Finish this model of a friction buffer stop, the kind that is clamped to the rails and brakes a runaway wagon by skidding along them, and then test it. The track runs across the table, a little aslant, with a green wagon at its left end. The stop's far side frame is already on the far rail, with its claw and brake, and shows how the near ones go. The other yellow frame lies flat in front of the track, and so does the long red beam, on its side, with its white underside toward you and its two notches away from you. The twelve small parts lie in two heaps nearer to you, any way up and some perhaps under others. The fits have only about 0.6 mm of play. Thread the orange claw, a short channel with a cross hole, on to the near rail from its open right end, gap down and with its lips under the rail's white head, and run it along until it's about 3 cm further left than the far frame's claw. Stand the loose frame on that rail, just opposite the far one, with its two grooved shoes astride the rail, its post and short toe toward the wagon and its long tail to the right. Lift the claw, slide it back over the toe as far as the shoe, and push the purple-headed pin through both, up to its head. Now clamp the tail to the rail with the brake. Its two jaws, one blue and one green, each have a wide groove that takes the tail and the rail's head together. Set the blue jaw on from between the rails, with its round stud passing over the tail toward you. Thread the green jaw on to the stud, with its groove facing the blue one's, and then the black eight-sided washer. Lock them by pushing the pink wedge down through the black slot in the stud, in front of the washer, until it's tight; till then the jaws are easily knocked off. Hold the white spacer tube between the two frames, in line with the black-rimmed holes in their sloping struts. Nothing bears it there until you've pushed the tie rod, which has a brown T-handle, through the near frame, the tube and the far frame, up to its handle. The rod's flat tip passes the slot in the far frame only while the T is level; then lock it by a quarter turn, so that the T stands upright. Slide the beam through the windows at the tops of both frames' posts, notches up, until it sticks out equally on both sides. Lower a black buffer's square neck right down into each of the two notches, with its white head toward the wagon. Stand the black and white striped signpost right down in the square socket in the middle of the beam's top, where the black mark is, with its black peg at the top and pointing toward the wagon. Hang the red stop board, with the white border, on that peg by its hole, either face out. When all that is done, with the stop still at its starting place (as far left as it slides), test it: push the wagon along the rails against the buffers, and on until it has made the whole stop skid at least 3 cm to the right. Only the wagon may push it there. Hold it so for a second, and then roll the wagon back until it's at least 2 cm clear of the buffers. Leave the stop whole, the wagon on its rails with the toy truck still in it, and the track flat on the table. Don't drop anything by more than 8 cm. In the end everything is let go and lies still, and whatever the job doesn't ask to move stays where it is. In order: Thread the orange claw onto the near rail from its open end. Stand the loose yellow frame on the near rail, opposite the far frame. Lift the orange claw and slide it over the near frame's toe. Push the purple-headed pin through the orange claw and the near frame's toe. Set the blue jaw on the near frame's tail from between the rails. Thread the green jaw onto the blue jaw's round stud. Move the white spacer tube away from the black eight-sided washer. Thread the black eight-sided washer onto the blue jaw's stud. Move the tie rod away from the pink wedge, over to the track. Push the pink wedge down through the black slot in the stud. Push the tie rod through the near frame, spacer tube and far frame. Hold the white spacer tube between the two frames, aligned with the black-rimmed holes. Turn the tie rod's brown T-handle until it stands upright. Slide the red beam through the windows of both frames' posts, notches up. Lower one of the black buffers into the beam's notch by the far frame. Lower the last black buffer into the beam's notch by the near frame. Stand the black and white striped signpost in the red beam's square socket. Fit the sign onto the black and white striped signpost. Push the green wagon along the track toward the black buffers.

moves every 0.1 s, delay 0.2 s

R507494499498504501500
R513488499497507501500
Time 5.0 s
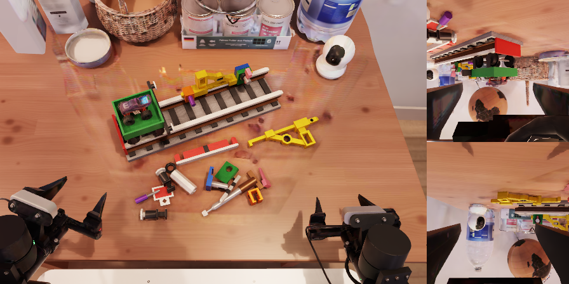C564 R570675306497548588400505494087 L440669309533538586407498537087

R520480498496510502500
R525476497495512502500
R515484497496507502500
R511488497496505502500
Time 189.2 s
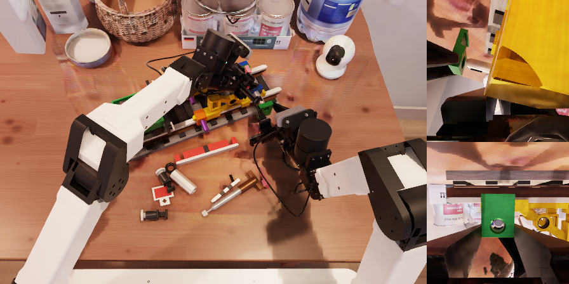C564 R536680366461526588408501460036 L531677377572562531447521582000

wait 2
R499500502
R497499504
R497500504
R497500504501499500490
R497501504
R497499505
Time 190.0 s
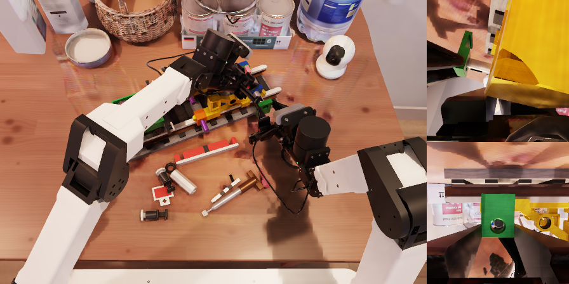C564 R536680367461526588409501460036 L531677377572562531447521582000

R498499505
R498500505
R498500503
hold
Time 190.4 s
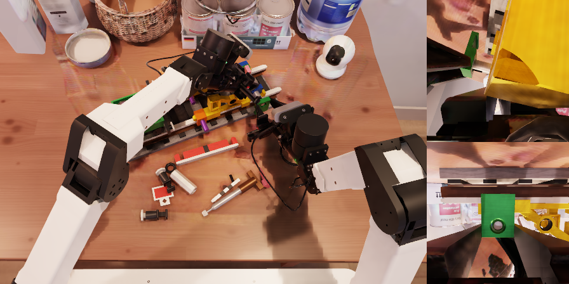C564 R535680369460526588409500459036 L531677377572562531447521582000

hold
hold
hold
hold
hold
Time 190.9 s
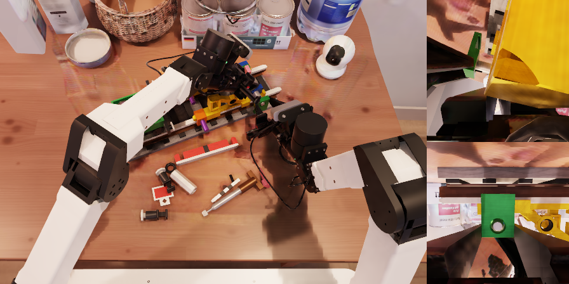C564 R534680369460526588409500459036 L531677377572562531447521582000

hold
R498499504
R497499507
R496499508
R496499508
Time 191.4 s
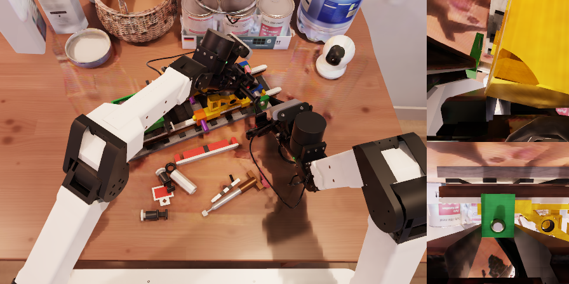C564 R534680370461526588409501459036 L531677377572562531447521582000

R497500505501500501490
R498500505
R497499506
R497499506
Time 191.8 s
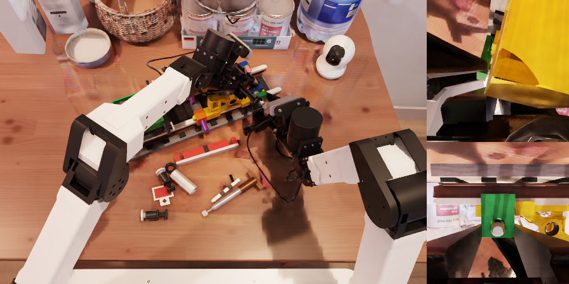C564 R533680373461525588409501459036 L531677377572562531447521582000

R497500506
R498500504
hold
hold
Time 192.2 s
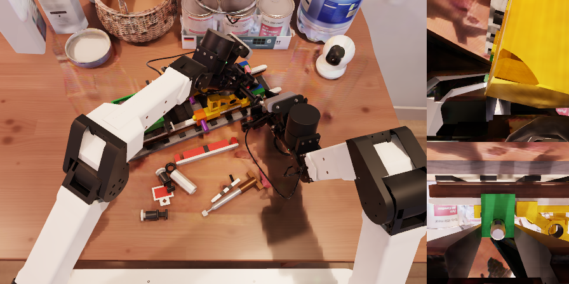C564 R532680375460525588409501459036 L531677377572562531447521582000

hold
L500493500
L499487500
L499481500
L499476502
L492468498504498497500
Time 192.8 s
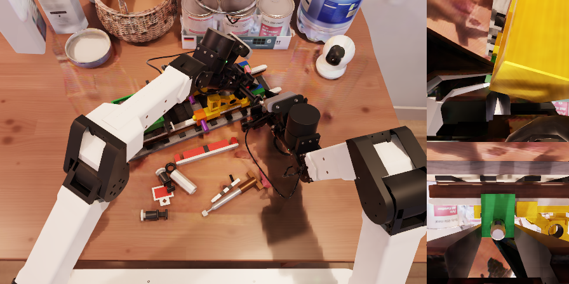C564 R532680375460525588409501459036 L530677376571564529446522581000

L486460494506497496500
L479457492507493496500
L477456493510491495500
L478457493511490494500
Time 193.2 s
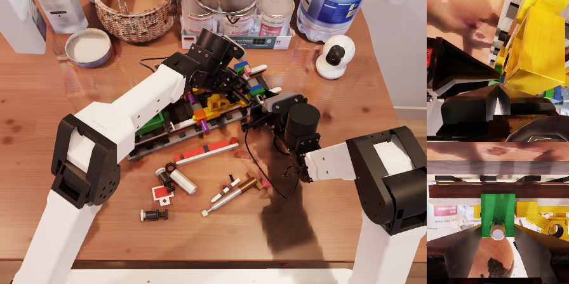C564 R532680375460525588409501459036 L523675372566570529441523578000

L478461493511491494500
L477464492511491494500
L475466491510490495500
L473470491509490496500
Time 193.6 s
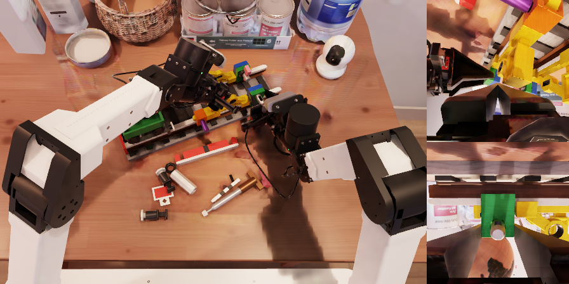C564 R532680375460525588409501459036 L512670365560570539432520571000

L473471491509490496500
L475468492511491495500
L477468491511491494500
L476469491511491494500
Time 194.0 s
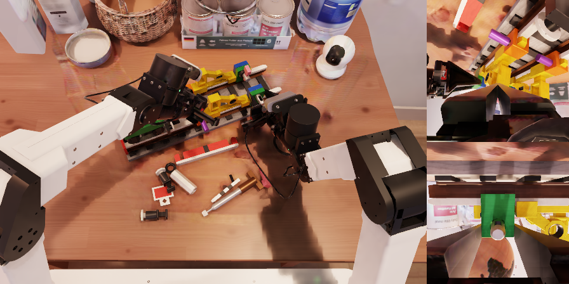C564 R532680375460525588409501459036 L498669357552571548422516561000

L476470491510491495500
L475470491510492495500
L475471491511492495500
L475472490511492495500
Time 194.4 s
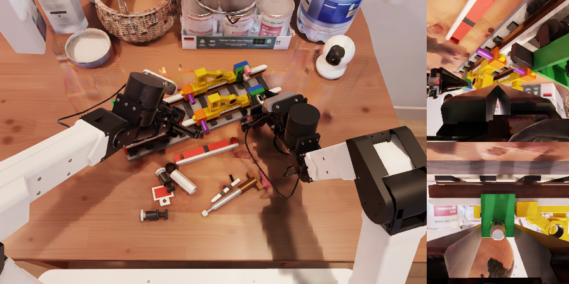C564 R532680375460525588409501459036 L486668349544571555415513552000

L476472490511491495500
L475472491510491496500
L475473491510491496500
L487474497509495495500
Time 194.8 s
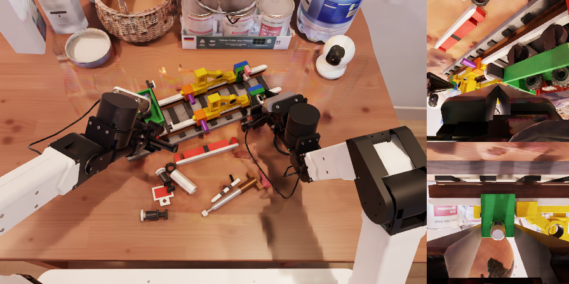C564 R532680375460525588409501459036 L473668342536570562410509542000

L487476496509495495500
L480476492510494496500
L474475490510492496500
L486476497510495496500
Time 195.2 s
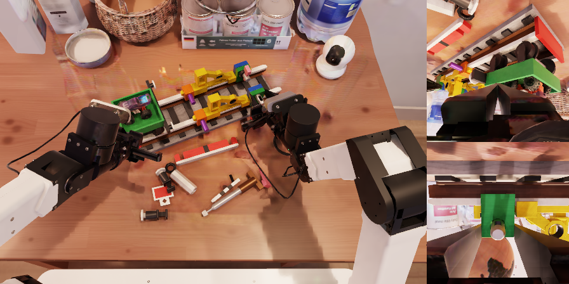C564 R532680375460525588409501459036 L463667336529569566406507534000

L486477496509495496500
L480477492510494496500
L474477489510492497500
L486478497509495497500
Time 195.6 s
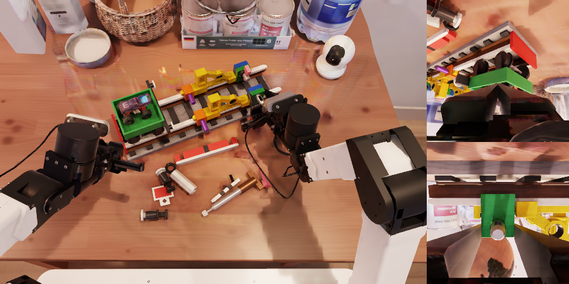C564 R532680375460525588409501459036 L454667330522568570403505525000

L485478496509495497500
L479478492510493496500
L473478488510491497500
L485479496509495497500
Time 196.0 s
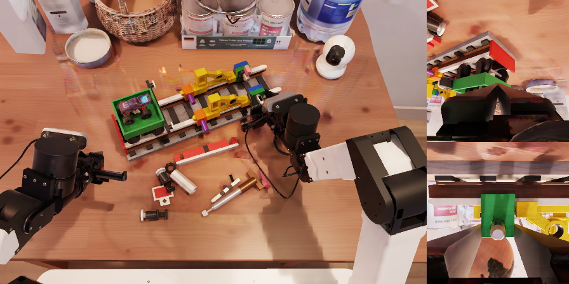C564 R532680375460525588409501459036 L444666325514568572401503516000

L485479496509495498500
L479479492510493498500
L473479487511492499500
L484480495510496499500
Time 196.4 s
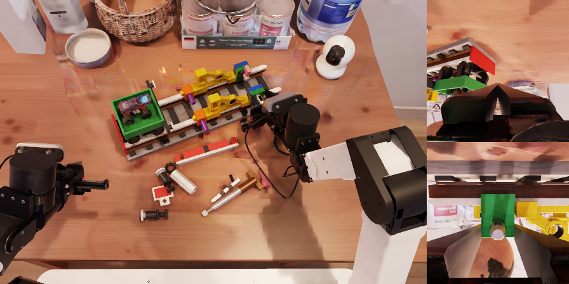C564 R532680375460525588409501459036 L435666319506567574400503506000

L484481495510496499500
L478480492511493500500
L474480489511492501500
L475481489510491501500
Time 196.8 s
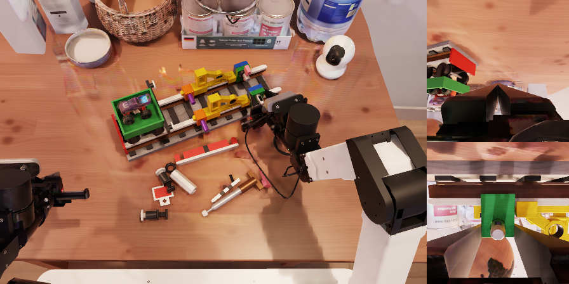C564 R532680375460525588409501459036 L425666313497566575400501495000

L475481489510491501500
L481481493510493501500
L488480497510497502500
R500499501500501500514 L496480503511500502500
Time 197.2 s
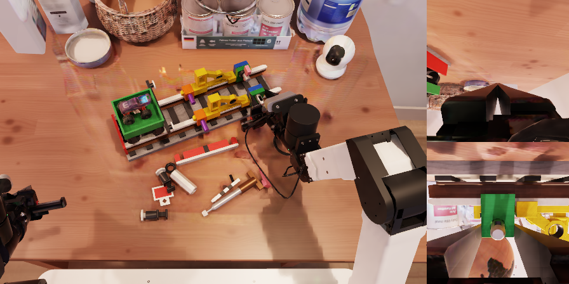C564 R532680375460525588409501459036 L413666306484565574402500479000

R500499501500501500509 L500479507511502502500
R500500500500500500505 L502479509510503502500
R501502499 L502479509510503502500
R501502499 L501478509511502501500
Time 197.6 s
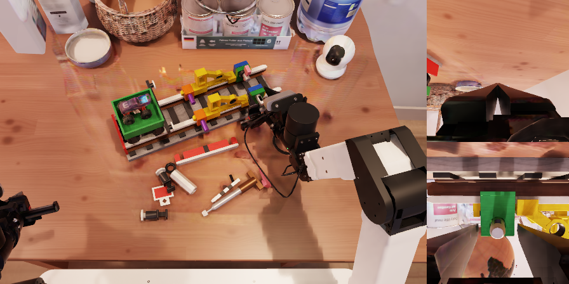C564 R532679376461524589409501459045 L411666304481565574403499476000

L501478510511502501500
L501482508508502501500
L501489505505501501500
R503498493 L500494502
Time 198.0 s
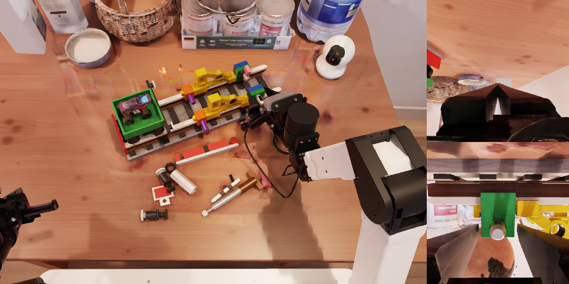C564 R532680376461525589409501459044 L411663305482561577403500477000

R507496487 L499497501
R508492484
R507489484
R500489476499497499500
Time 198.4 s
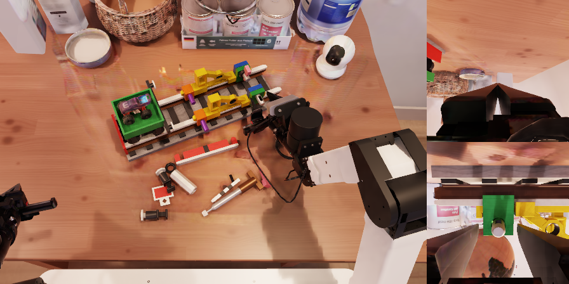C564 R534680372461526588409501459044 L411661306482558579402500478000

R495489468496495499500
R493493475496495499500
R488500475495494498500
R483504470494493497500
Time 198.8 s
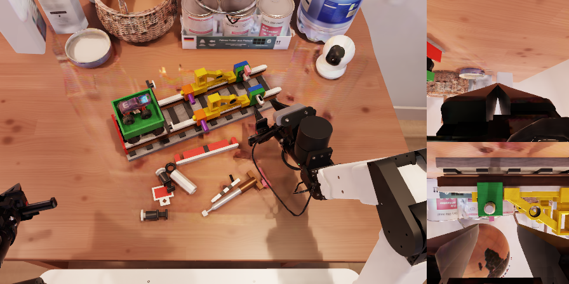C564 R534675363458527587410500456044 L411661306482558579402500478000

R479504466494492497500
R479505467494493496492
R479506468494494496492
R479507469494494496500
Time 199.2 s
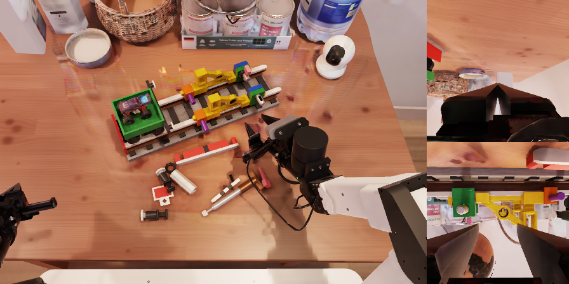C564 R527676352451534580414498449043 L411661306482558580402500478000

R479508470495494496500
R479508470495495496500
R479507471495495496500
R478507471495495496500
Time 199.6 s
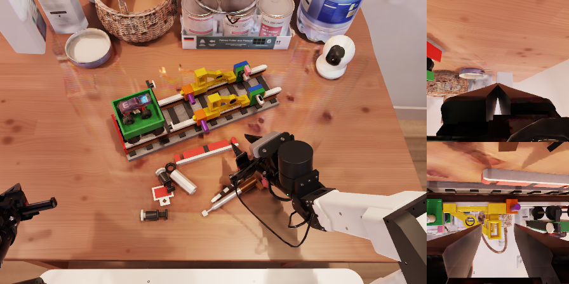C564 R518679340446542573419498441037 L411661306482558580403500478000

R478509471495495495500
R478509472495495495500
R478510473496494495500
R477509476496494495500
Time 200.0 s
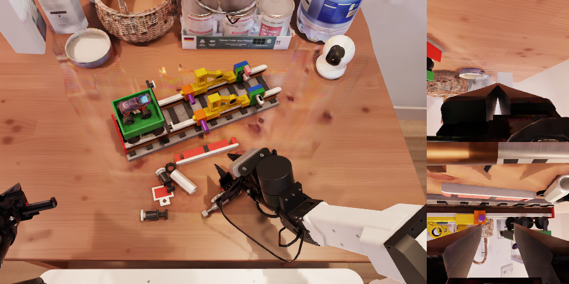C564 R509682328442550565425499434037 L411661306482558580403501478000

R479508480497495495500
R486505488498498497500
R488506493498498497500
R488506496499498497500
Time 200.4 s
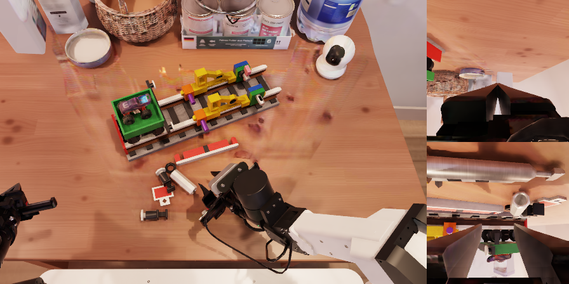C564 R500686320440556557430499428037 L411661306482558580403501478000

R488506495499497497500
R490504496499498498500
R492503497499499498500
R494502499
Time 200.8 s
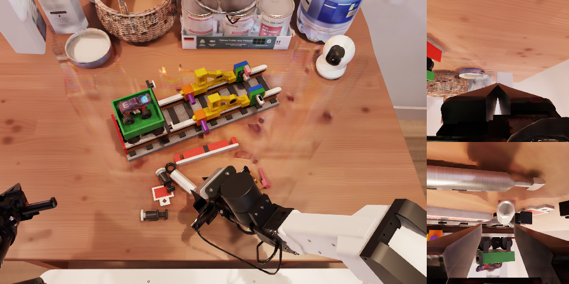C564 R496689317440560554433500426037 L411661306482558580403501478000

R495502501
R495502503
R494502503
R493501504
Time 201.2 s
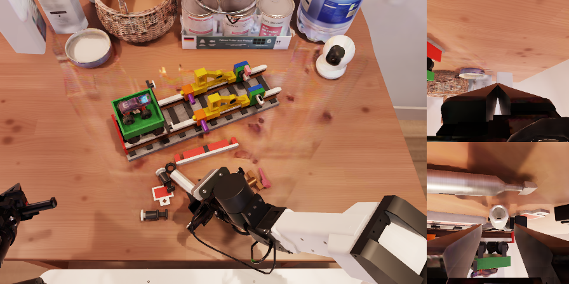C564 R493690317441562552434500425037 L411661306482558580403501478000

R495499503
R498497502
R498497501
R499497501
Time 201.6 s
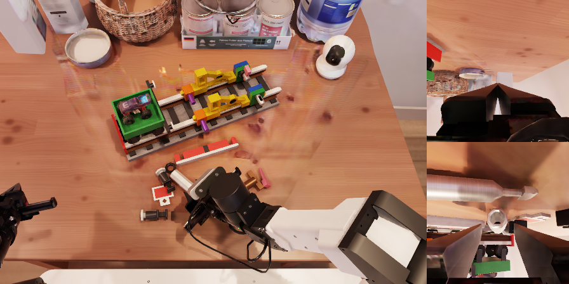C564 R492692317441562552434500425037 L411661306482558580403501478000

R499497502
R499497502
R499497501
R499498501
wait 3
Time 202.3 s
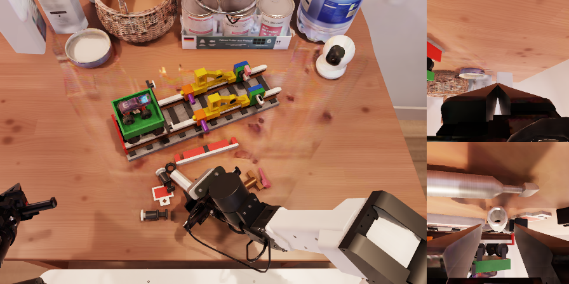C564 R492691318441561553433500425037 L411661306482558580403501478000

hold
R497503503
R494507506
R493509506
R494508506
R495506505
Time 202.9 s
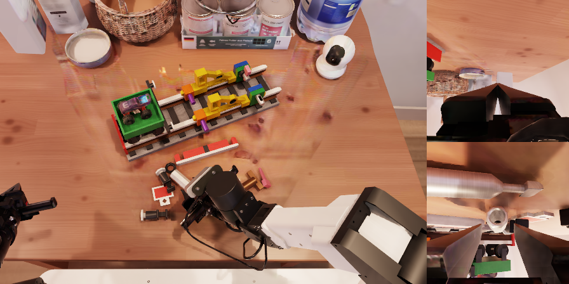C564 R490692319441561553433500425037 L411661306482558580403501478000

R495506505
R498505503500500500473
R500503501500499500473
R500501501500499500486
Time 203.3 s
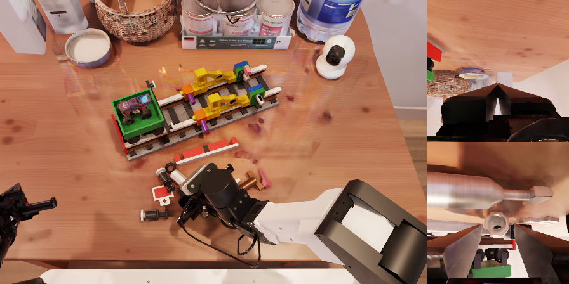C564 R488694321441561553433500425031 L411661306482558580403501478000

R500502500500500500488
R500502499500499500488
R500502500500499500488
R500494499
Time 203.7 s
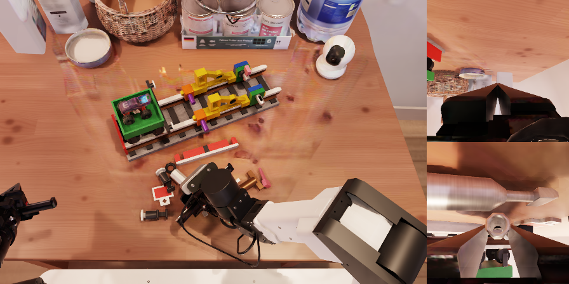C564 R488695322441561553433500426022 L411661306482558580403501478000

R500487499
R500480499
R499477499
R500483499
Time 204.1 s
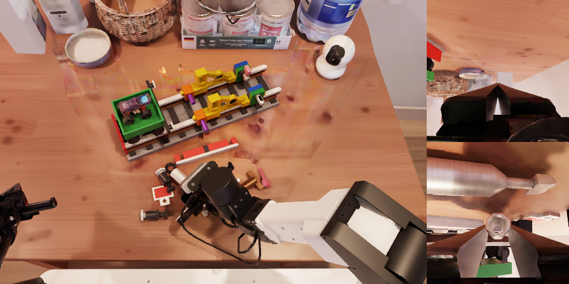C564 R488692321441561553433500425022 L411661306482558580403501478000

R500487499
R500494499
R499496500
R499498500
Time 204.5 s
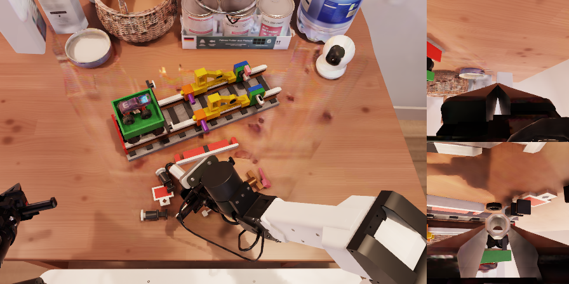C564 R488686321441561553433500425022 L411661306482558580403501478000

R499498500
R499498500
R499498500
R499498500
R499498500
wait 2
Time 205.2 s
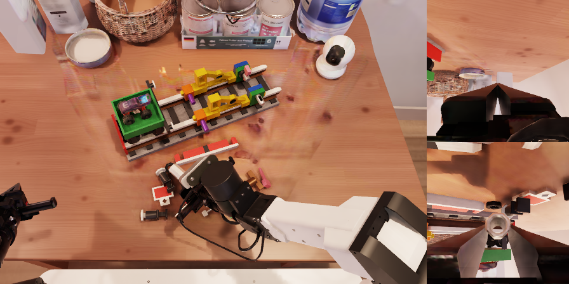C564 R488685321441561553434500425023 L411661306482558580403501478000

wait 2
R505494501
R510488503
R520497506
R526510506500501500490
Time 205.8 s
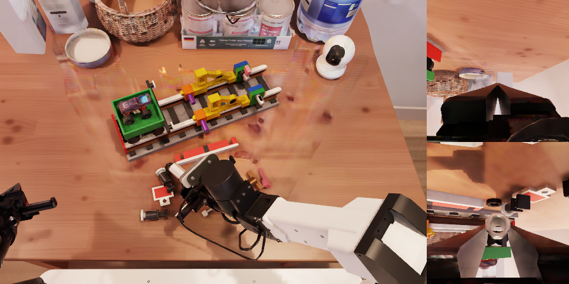C564 R489683322441560553434500425023 L411661306482558580403501478000

R522513504
R511511503
R505512503
R504514501
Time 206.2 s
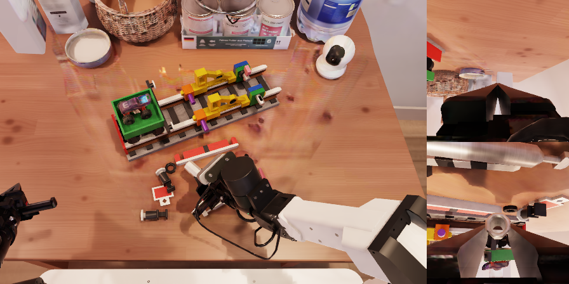C564 R497686323442561554433501426023 L411661306482558580403501478000

R503510501
R501508501
R501509500
R501509500
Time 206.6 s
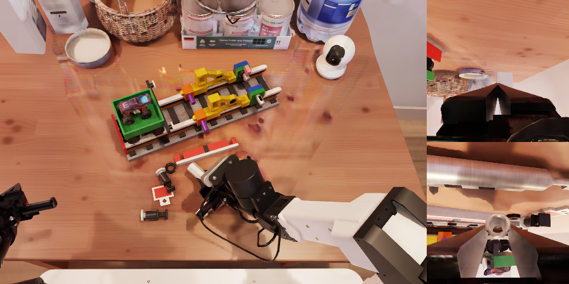C564 R498690324441560554433501426023 L411661306482558580403501478000

R501506500
R501506500
R501508499
R501508499
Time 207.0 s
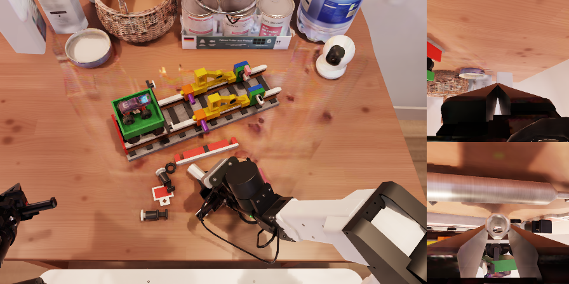C564 R498692324441560554433501426023 L411661306482558580403501478000

R501505500
hold
hold
hold
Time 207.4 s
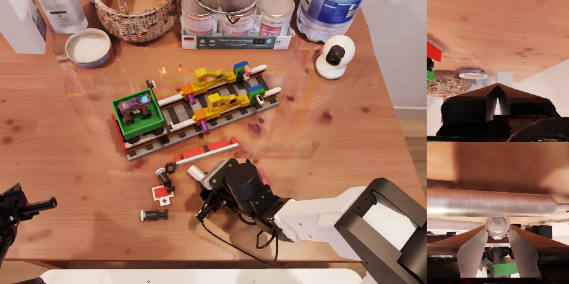C564 R498694324441560554433501426023 L411661306482558580403501478000

hold
hold
hold
hold
hold
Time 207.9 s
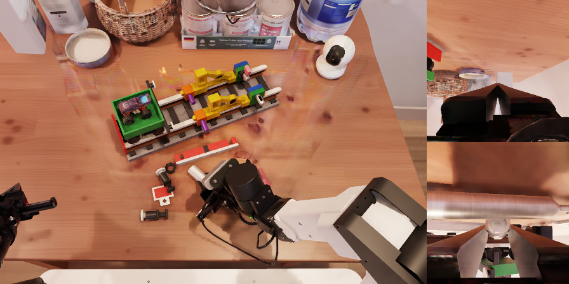C564 R498694324441560554433500426023 L411661306482558580403501478000

R500500500500500500514 L503498501498503502500
R500500500500500500509 L506496501497505504500
R500500499500500500505 L508498502494510508500
L508501502491513511500
R505496496 L509503502491515512500
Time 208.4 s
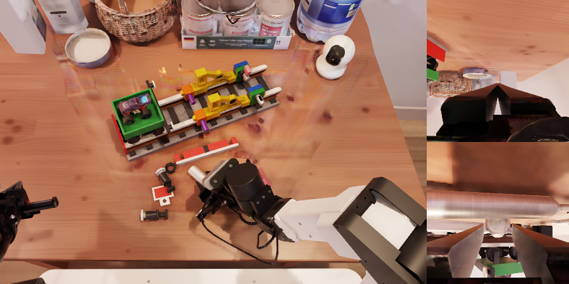C564 R498694324441560554433500426032 L413660307484559579402497482000

R509491493 L510504502491516513500
R511488490 L511505503491516513500
R512488489 L512504503492517513500
R520485489499504499500 L511504503493516512500
